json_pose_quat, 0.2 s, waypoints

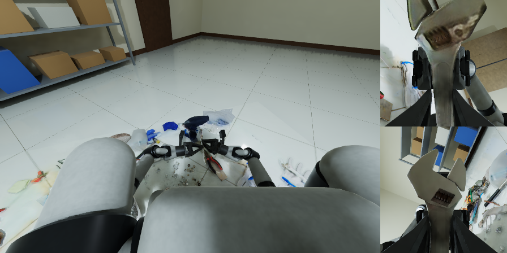R 468 -9 223, 29 93 20, 37 9 -93, 27. L 438 5 213, 19 -98 1, -37 -6 93, 23. Base. Camera 64 60 759, 70 0 -71, 1 -100 0
{"right": {"position": [0.468, -0.009, 0.223], "rotation": [0.737, -0.631, -0.009, -0.242], "gripper": 0.027}, "left": {"position": [0.438, 0.005, 0.213], "rotation": [0.681, 0.701, -0.068, 0.202], "gripper": 0.023}, "base": [0.000, 0.000, 0.000]}

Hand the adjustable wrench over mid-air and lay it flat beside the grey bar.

{"right": {"position": [0.468, -0.006, 0.223], "rotation": [0.736, -0.633, -0.011, -0.239], "gripper": 0.000}, "left": {"gripper": 0.000}}
